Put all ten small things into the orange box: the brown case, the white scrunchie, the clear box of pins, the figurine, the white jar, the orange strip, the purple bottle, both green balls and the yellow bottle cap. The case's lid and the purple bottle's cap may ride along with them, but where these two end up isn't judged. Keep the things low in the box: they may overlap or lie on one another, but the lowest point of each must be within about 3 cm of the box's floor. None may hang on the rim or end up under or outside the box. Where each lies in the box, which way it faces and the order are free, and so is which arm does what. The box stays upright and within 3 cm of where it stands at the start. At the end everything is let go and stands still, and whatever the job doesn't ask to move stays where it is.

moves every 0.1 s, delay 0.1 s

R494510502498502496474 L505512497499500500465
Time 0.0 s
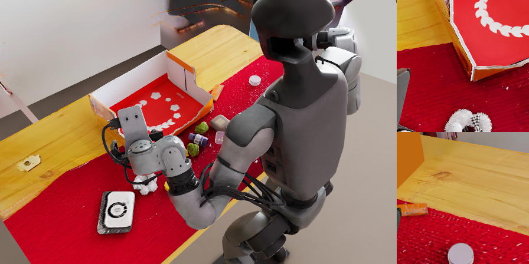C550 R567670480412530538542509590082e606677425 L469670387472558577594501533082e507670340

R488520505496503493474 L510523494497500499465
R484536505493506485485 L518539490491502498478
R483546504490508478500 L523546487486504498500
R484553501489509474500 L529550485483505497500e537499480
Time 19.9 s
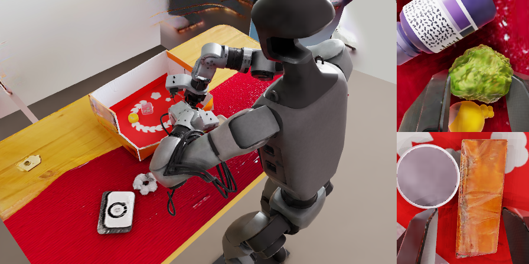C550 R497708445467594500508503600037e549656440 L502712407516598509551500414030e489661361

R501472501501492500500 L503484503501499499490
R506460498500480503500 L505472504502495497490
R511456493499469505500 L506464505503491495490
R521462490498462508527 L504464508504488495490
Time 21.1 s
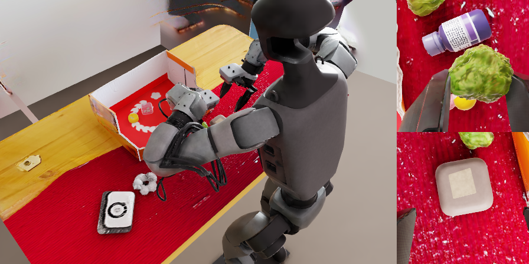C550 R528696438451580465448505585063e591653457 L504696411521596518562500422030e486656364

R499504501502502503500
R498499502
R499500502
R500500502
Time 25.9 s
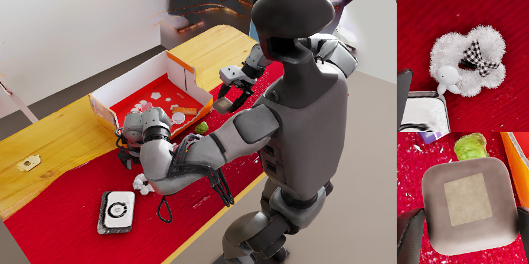C550 R523693436444577468450500587053e589656455 L472702384501600503600499490079e489650349

R439484501496508503490 L495526494
R436495508496513502490 L495521495
R436510514496521502490 L498513497
R436519520498529503490 L499508499
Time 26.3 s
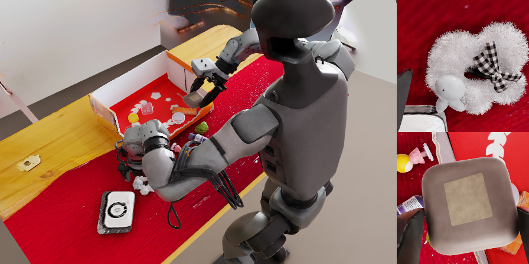C550 R504686434438572467455502589053e572657455 L471710382501600502600499492079e491654348

R444532523499533503490 L499503500500501501460
R450539526501534503490 L500503499500501500460
R468544527502526501490 L500502499500500500460
R482544524503518500490 L500501501500500500460
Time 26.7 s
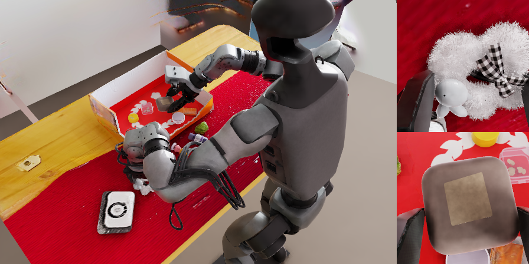C550 R482697439428569491492504600053e557663442 L471712381501600501600499492049e491655348

R493534519503509500490 L500501500500500500460
R496525510502504501490 L500501500500500500460
R497514505 L499488502
R498508500 L498475505501500500490
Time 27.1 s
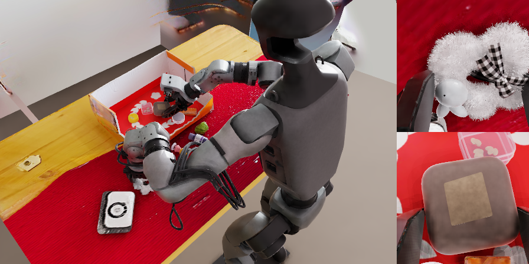C550 R479708445428569502506503600053e554664438 L471712381501600502600500492049e491655348

R498503498502499500514 L496454516509498500490
R497500497502498501511 L497443525516497498490
R501488497502498500509 L497446533519497498490
R503476497 L497456536518497499490
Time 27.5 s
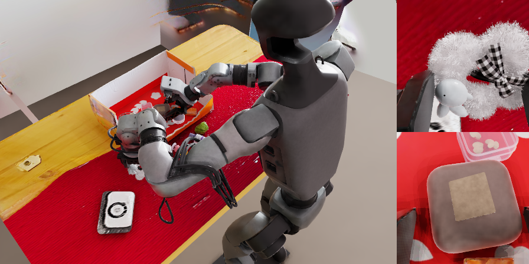C550 R479710446428569503507502600063e554665437 L468697387499599512600502495049e489649348

R513456496501499499500 L500477523511498498490
R519444492499499497500 L501491510504499498490
R530445488499500496479e505501504 L501499501
R537454483499501495479e500505494
